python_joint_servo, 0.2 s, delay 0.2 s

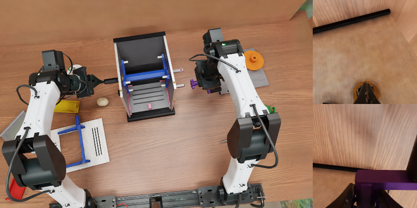R joints 3 115 106 -76 -9 87, 406 -200 160, 8 15 -99, -99 -12 -10, 17. L joints 4 110 89 -48 40 -91, 439 175 164, 31 -62 -72, 94 8 33, 0. Camera 54 -9 947, 34 -2 -94, -9 -100 -1
right.servo_j([0.053, 2.011, 1.842, -1.319, -0.159, 1.518])
right.gripper.move(0.017)
left.servo_j([0.077, 1.920, 1.549, -0.838, 0.689, -1.587])
left.gripper.move(0.000)

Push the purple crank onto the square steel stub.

right.servo_j([0.086, 2.018, 1.863, -1.336, -0.125, 1.599])
right.gripper.move(0.000)
